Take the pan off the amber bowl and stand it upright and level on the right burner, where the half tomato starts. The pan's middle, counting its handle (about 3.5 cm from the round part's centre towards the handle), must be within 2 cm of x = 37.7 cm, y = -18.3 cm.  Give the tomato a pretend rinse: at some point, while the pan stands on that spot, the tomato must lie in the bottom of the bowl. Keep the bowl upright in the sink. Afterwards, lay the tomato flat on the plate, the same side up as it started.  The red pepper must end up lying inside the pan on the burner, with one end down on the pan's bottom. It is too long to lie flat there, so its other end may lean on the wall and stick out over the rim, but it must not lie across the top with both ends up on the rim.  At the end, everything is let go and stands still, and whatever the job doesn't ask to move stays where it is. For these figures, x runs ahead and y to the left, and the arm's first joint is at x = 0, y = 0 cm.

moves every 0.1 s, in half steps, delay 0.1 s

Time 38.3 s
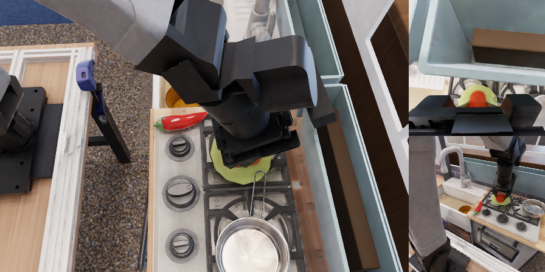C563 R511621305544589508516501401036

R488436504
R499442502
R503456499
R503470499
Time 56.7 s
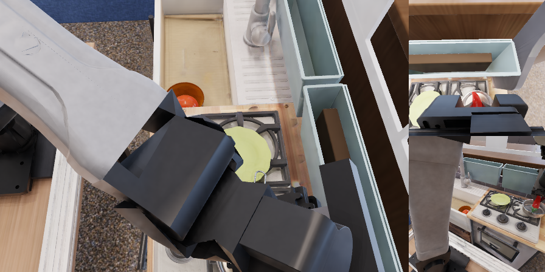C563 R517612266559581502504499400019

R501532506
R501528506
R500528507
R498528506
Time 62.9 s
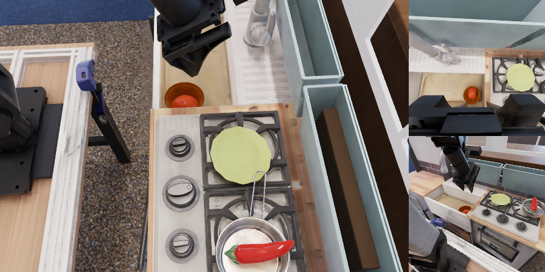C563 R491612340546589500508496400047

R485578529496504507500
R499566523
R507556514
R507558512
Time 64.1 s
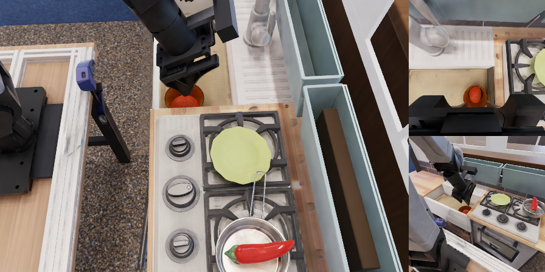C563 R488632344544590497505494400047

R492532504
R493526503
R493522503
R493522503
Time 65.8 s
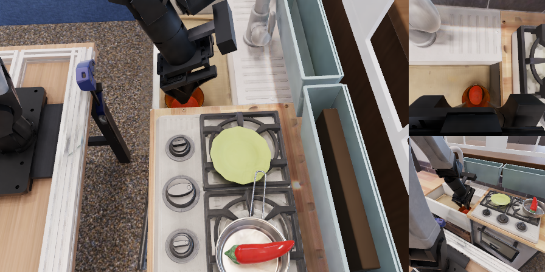C563 R486640345538592495505492400047

R505540503504500519500
R505534503504500512500
R502524504506498506500
R510516507506498502500
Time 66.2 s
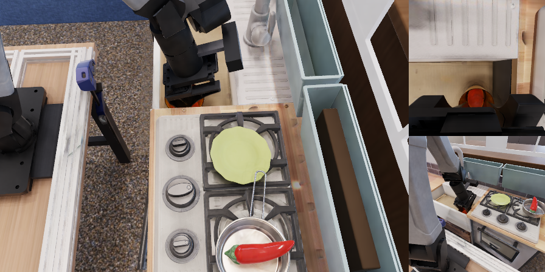C563 R485648344527596493505491401047

R513506506506498499500
R511502505506500499500
R509498504
R508498503
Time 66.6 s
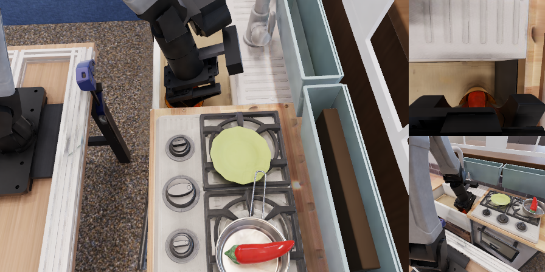C563 R485649345527596494505492400047

R508498503
R506498502
R506498502
R508496503
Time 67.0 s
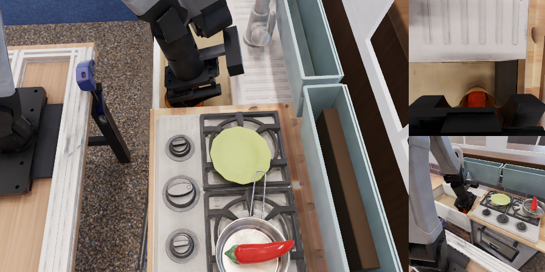C563 R485650345527596495505493400047

R507496504501498498479
R505496503501498498479
R504498501501498498488
R502498501501498498492
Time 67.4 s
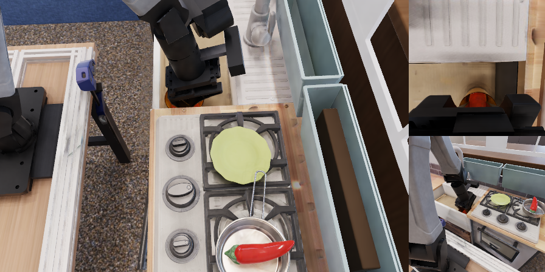C563 R486649345527596496505494400035

R503498499501500498492
R503498499500500500492
R503480499
R504462501
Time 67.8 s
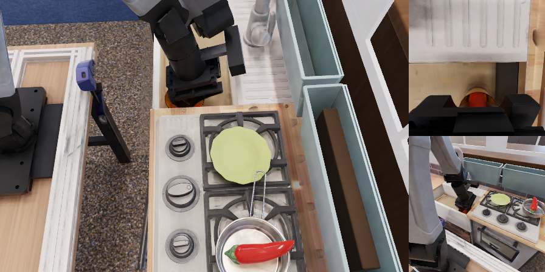C563 R486649345527596496506494400035

R503436502
R502412501
R500400500
R495404497
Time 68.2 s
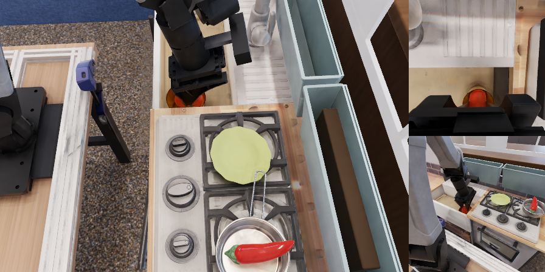C563 R489641346529596497506495400035

R484426492497500505490
R476446489494500508490
R473470486493500510490
R476482489494502508490
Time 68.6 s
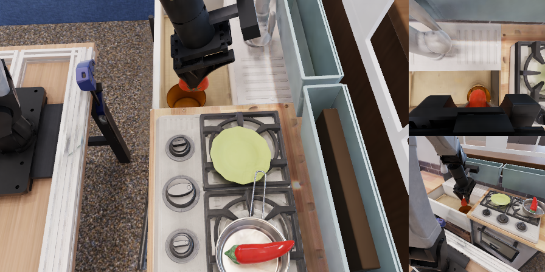C563 R490630347530595498506496400035

R481488492497500505490
R486488493
R491488496
R491488496
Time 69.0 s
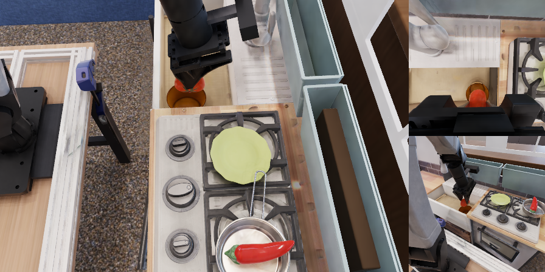C563 R489630346528596496506494400035

R492488497
R495492497
R497498498
hold
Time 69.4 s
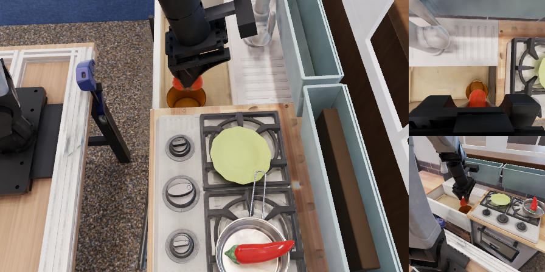C563 R488628346528596496506494400035

hold
hold
R504478498
R505456496
R519420479499500497490
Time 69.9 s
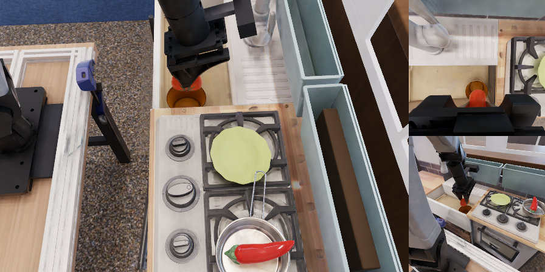C563 R487627346527596496506494400035

R534392460500500493490
R539412435501500491490
R534446421500498493490
R523482416498496496490
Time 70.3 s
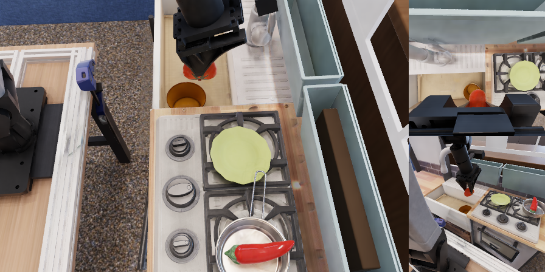C563 R495612339534594496503495400035

R512500440499492502490
R518500445499490497490
R525496442502490494490
R535494430502492489490
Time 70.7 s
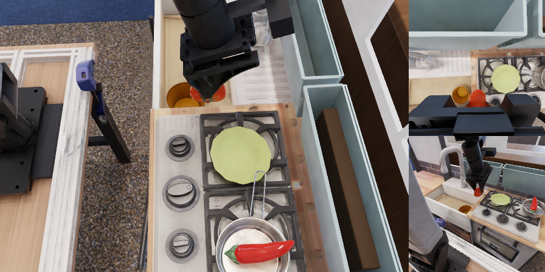C563 R497611327534594494503493400035

R534494443503494488490
R537494445502492487490
R543494444503490485490
R546492439504490483490
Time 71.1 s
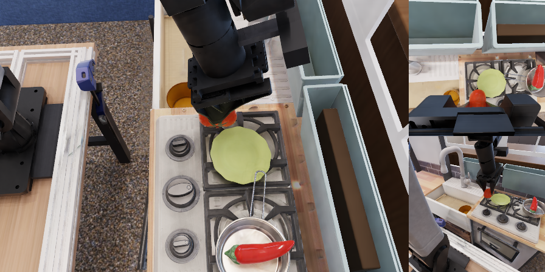C563 R501610316537593494502493400035

R543492444503492485490
R542506459502492487490
R543516476503490488490
R544524481504492491490
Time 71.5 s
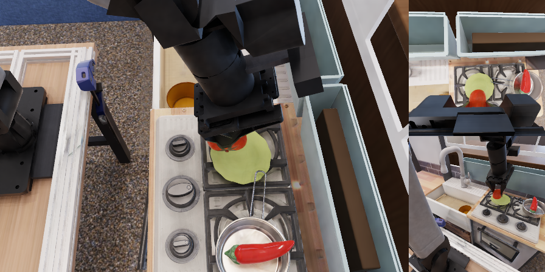C563 R504609306541591495502493400035

R538530483503494492490
R531534487503496495490
R525532495503496495490
R519534501
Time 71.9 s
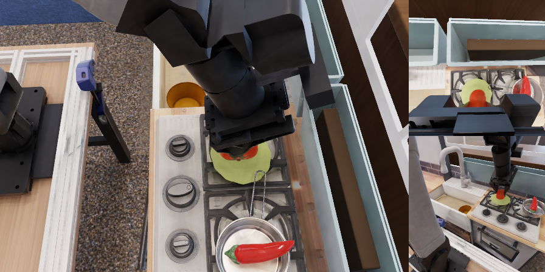C563 R508612304544590496504494400035

R513538502
R508536503
R506536502
R506538502
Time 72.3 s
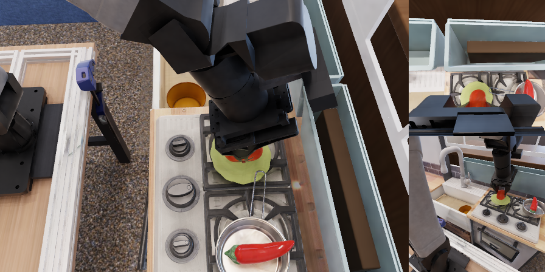C563 R510613304546589497504494400035

R506534502
R506532502
R504526501
R503524502
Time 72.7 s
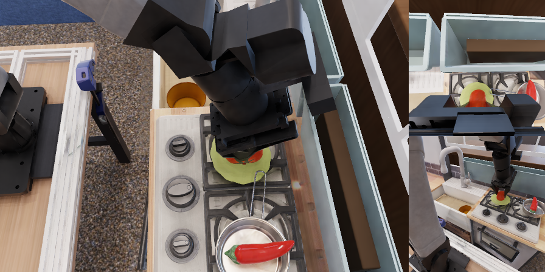C563 R510615304546589497504494400035

R503524502
R502524501
R502522501
R500514500
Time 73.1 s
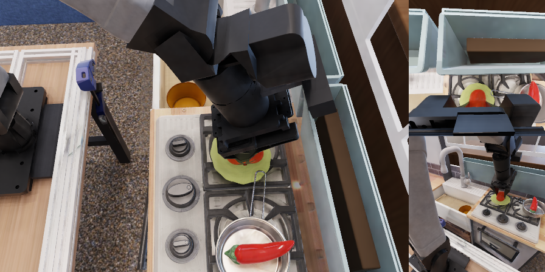C563 R510617304545589497505495400035

hold
hold
hold
R498500499499500502519
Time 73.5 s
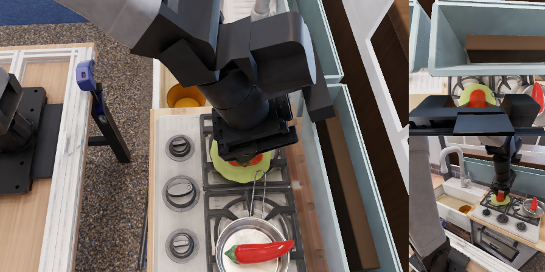C563 R511618304545589498505495400035

R497500501499500502519
R497500501499500502515
hold
hold
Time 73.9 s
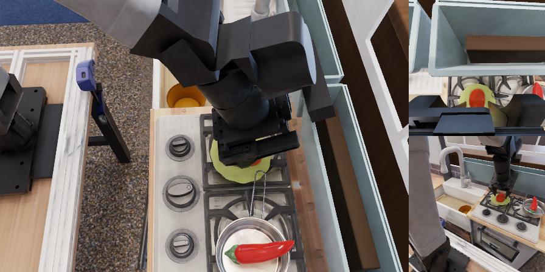C563 R511618304545589498505495400053

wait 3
R490480500
R483462500
R467428499
R456394497
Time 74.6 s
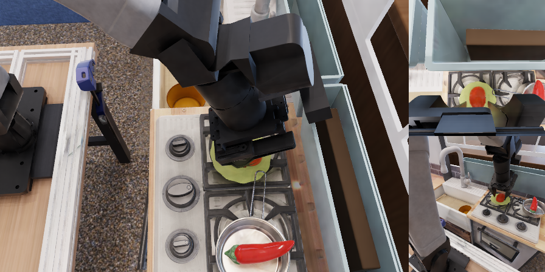C563 R509618304543590498505496400052

R453376495498500492500
R448382494500500490500
R450414495
R452444496
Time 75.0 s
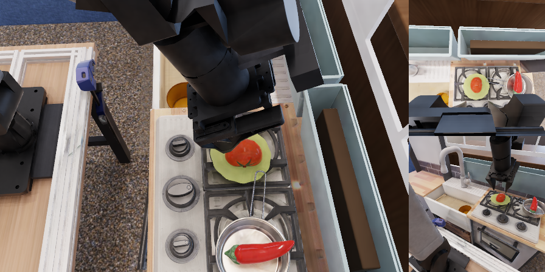C563 R502602304546589498505495400052

R468468498
R483476500
R494476501
R500474500
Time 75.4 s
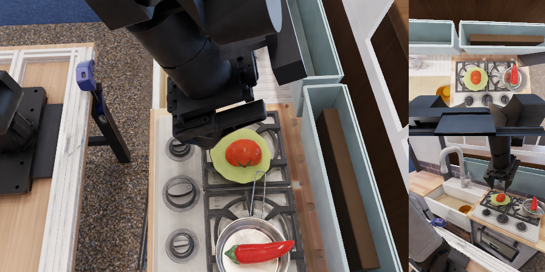C563 R497600303543590497505495400052

R503474499500500493500
R504474501500500493500
R506474499500500493500
R506482499
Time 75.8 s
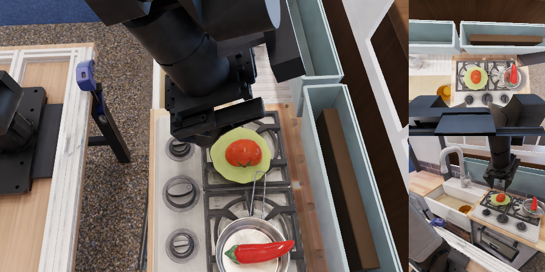C563 R496599303543590498505495400052

R503492499
hold
R497504501
R499504502
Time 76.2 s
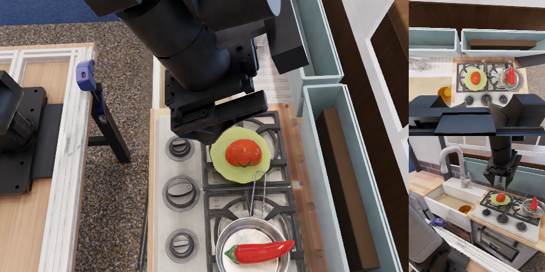C563 R497596303545589498505495400052

R499504502
hold
hold
hold
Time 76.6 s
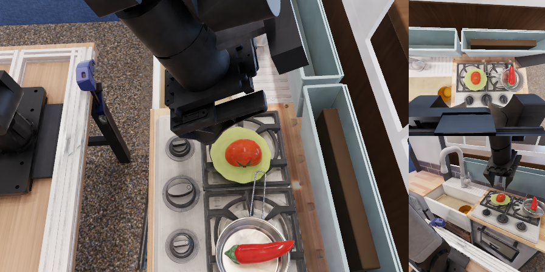C563 R497596303545589498505495400052

hold
hold
hold
hold
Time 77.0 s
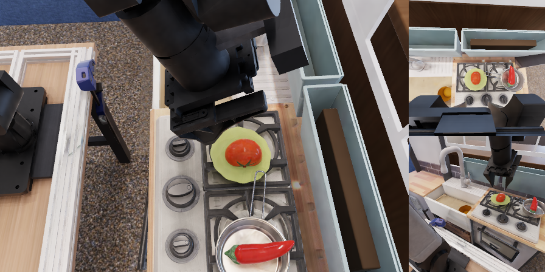C563 R497596303545589498505495400052

hold
hold
hold
hold
